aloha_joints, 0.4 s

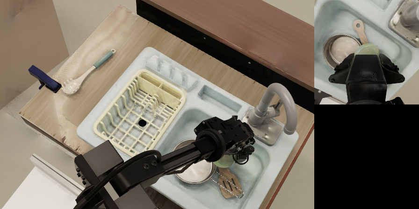R joints -22 6 28 7 52 -57, 280 -104 93, 8 4 -100, 52 -86 1, 49. Camera -6 -126 868, 36 23 -90, 53 -85 0
[-0.377, 0.105, 0.482, 0.120, 0.903, -1.001, 0.88]

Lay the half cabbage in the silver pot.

[-0.265, 0.001, 0.659, 0.123, 0.827, -1.058, 0.14]
